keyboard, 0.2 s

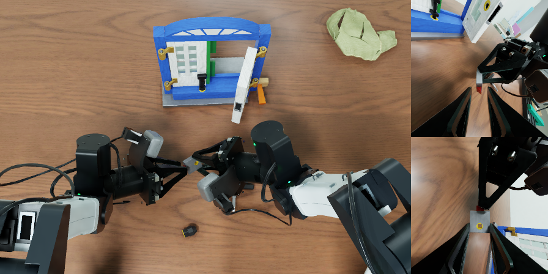R -10 836 251, -85 46 24, -26 -78 56, 32. L -55 829 234, 85 40 33, 52 -59 -62, 25. Camera 901, 0 94 34, 100 0 0

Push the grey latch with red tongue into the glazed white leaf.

R> x32 L> d4 f2 w2 x1
